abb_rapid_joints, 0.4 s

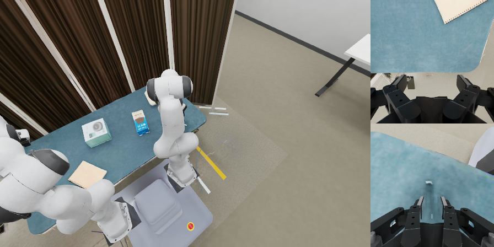R joints -20 14 -14 -147 -26 145 102, 291 -506 37, -35 -14 -93, -38 92 0, 28. L joints 13 -10 7 -129 19 121 54, 456 469 316, -3 27 -96, -100 -1 3, 85. Camera -372 -14 1189, 45 -36 -82, -61 -79 1
T_ROB_R: MoveAbsJ [-20.0,14.1,-13.9,-146.7,-26.5,144.8,102.1], vmax, fine, tool0;
T_ROB_R: g_MoveTo 27.5;
T_ROB_L: MoveAbsJ [12.9,-10.2,6.9,-129.3,19.4,121.2,53.9], vmax, fine, tool0;
T_ROB_L: g_MoveTo 85.0;

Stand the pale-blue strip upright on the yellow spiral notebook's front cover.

T_ROB_R: MoveAbsJ [-20.0,15.7,-14.1,-146.5,-26.8,146.2,102.6], vmax, fine, tool0;
T_ROB_R: g_MoveTo 0.0;
